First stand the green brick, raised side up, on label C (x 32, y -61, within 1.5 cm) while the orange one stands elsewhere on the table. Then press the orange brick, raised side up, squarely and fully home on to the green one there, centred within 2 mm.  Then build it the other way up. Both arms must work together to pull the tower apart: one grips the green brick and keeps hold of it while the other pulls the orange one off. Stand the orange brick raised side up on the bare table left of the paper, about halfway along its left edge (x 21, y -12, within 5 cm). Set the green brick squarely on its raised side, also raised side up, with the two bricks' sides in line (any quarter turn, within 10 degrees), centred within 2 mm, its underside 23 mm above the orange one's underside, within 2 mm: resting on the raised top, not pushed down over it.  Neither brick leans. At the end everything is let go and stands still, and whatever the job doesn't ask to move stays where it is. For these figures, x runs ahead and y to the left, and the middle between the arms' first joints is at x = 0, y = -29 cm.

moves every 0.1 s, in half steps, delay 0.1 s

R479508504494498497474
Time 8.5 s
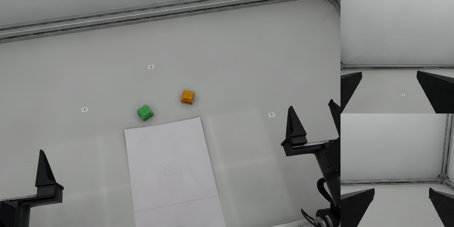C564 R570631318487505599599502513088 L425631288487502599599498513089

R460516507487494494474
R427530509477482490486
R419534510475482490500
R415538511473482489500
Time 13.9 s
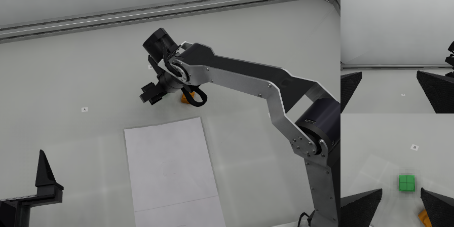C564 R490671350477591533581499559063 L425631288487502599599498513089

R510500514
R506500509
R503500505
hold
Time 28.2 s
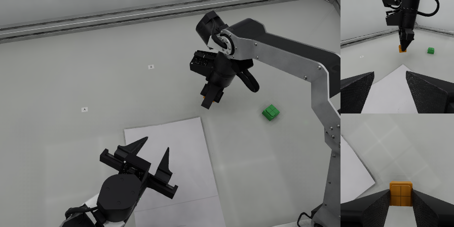C564 R524670343493599508546496588032 L490650300540537584589507454052

R576496483501524494490 L579516514489520504500
R548494490503516496490 L551508509494512501500
R550494493503518496490 L547506510496510501500
R561496489503522494490 L557510510493514503500
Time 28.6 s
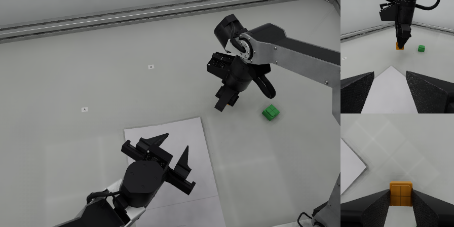C564 R535670341497600509556494582032 L501652302547542577584506446052

R576496485503526494490 L567516510491518504500
R578496485503526494490 L563512511491516503500
R580496486503526494490 L561510511493516503500
R576496485503524494490 L557510510493514503500
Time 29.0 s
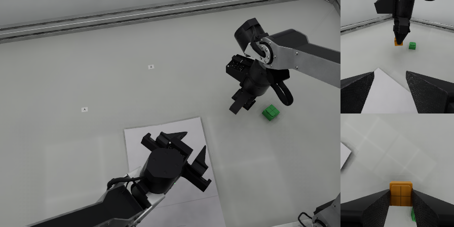C564 R548670338502599510568491573032 L512655304553548569578504437052

R576500485505524495490 L557510510493514503500
R576504485505522495490 L559510511493514503500
R559504488503516496490 L545506508496512501500
R550508493503510496490 L543504508496512501500
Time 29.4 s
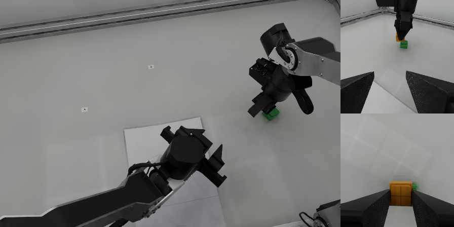C564 R562670335507599511577488563032 L522658306558553562572503430052

R545510496505506497490 L541508507493510503500
R535508496 L531506506496508501500
R515504497 L528504503498508502500
R498500498500498500490 L528504503498508502500
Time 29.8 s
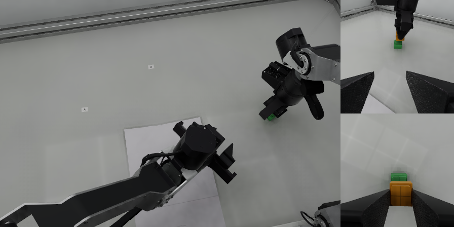C564 R568672334508599512579486560032 L528660308561555557568501426052

R496500497 L524504502498506502500
L519504497498506502500
L517504495496506501500
L518506493496506501500
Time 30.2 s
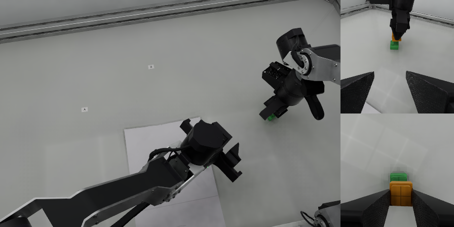C564 R569672334508599512579486560032 L532661308563557553564500424052

L515506495
L506500499
L499496504502500500500
L497496506
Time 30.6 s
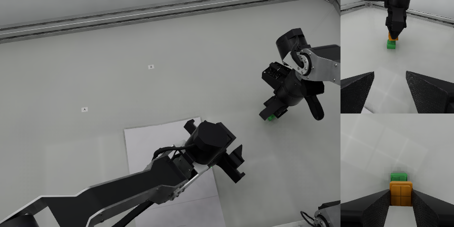C564 R568672334508599512578486560032 L533661307563558552563500423052

hold
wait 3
R493506503498500498490
R486512508497500493490
R482514509497500493490
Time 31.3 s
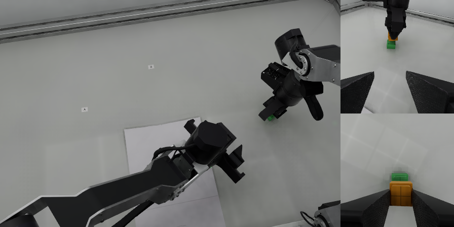C564 R568672334509599512578485561032 L533661307563558552563501422052

R482516509499500494490
R488512508
R489510506499500496490
R499506506
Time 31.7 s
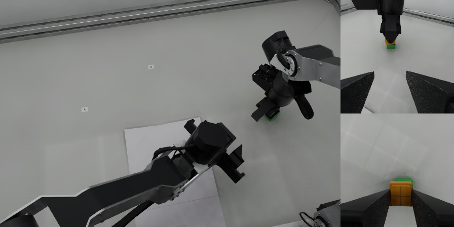C564 R565675335513599510577483562032 L533661307563558552563501422052

R506504503
R514502502
R518500503
R520500502
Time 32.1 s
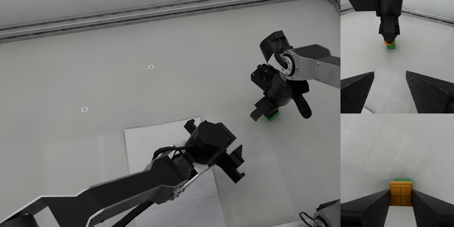C564 R565675335514599510576483562032 L533661307563558552563501422052

R518502499
R514502499501504506490
R512502500501504514490
R512504500502504521490
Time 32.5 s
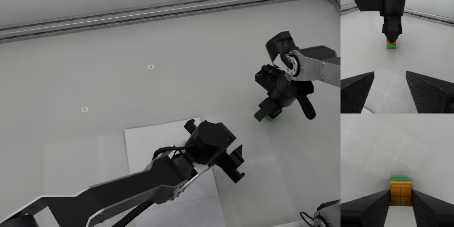C564 R567676335509599510577486562032 L533661307563558552563501422052

R514506500504504523490
R514508500504504523490
R512508500504504523490
R514514492498504512490
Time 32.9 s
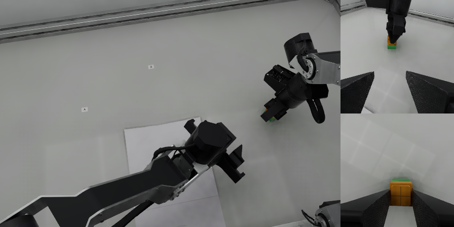C564 R567677335495599512578496562032 L533661307563558552563501422052

R515520486493504503490
R511522484492504499490
R509520483492504499490
R509520483492504499490
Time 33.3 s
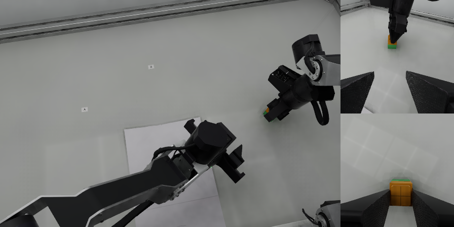C564 R568677335491599513579499562032 L533661307563558552563501422052

R509520483492502499490
R507508493496502499490
R506496503500504500490
R506498503
R506498503
R506500501
R506500501
R506500501
R506500501
R506502501
R506502501
R504500501
hold
hold
hold
R504500501
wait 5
R500502500500500500522 L507502505
R500502500500500500522 L514502511498500502500
R500502500505500505517 L527506521495500503500
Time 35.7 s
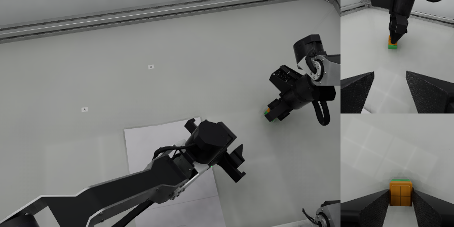C564 R569677335491599513579499561042 L534661308563558552563501422052

R500502498512498510500 L536510527495500505500
R503502494522498516500 L539508529495500505500
R503502492527500521500 L541504530495500503500
R506502491531500522500 L541504530495500503500
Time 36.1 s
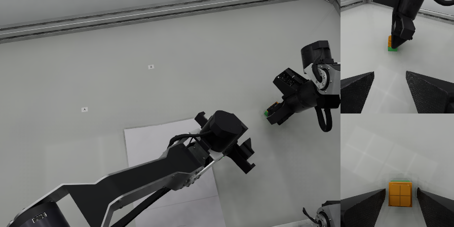C564 R568678335483596522579500561052 L540662313561561550563501422052

R508502491531500522500 L541506530495500505500
R508502489531500522500 L543506530495500505500
R508502491531500522500 L543504530497502504500
R506504489529500521500 L543502530497502504500
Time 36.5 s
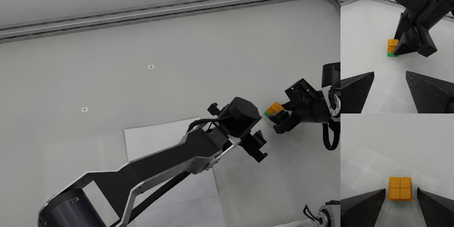C564 R569677335468585541579500561052 L547664319559565548563501422052

R508504489529500521500 L542504528495502503500
R508506487529500521500 L540502525495502503500
R508508487527500521500 L537500523
R504510487514500513500 L524498514
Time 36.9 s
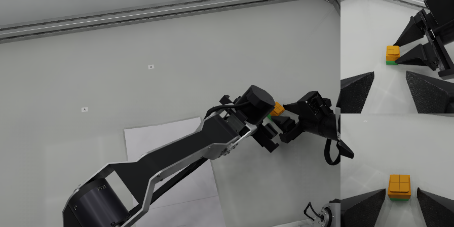C564 R569676334456568558579499561052 L554666324557568546562500422052

R504510489514502513500 L520500512498500502500
R501504492522500516500 L519504509
R502510488516500515500 L517504509
R502514486513500517500 L513504506498500502500
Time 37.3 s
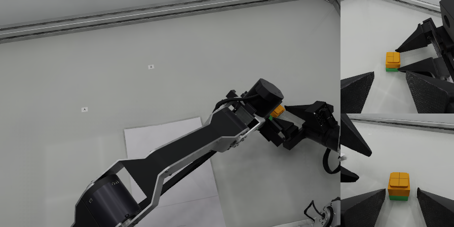C564 R570676334450555567579498561052 L558666327556569546562500422052

R502508490517500517500 L513504506
R502512488514500515500 L513504504498502502500
R501514484510500514500 L510506502497502504500
R501510484509500516500 L508508501
